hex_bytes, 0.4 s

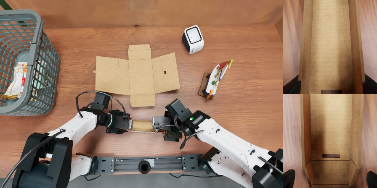R 115 768 97, -31 95 2, 7 0 100, 79. L -74 779 110, 62 78 -5, -7 0 -100, 53. Camera 793, 0 95 33, 100 0 0

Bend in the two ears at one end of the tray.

80A8107E07FB81980FCF28008008008008008007C2
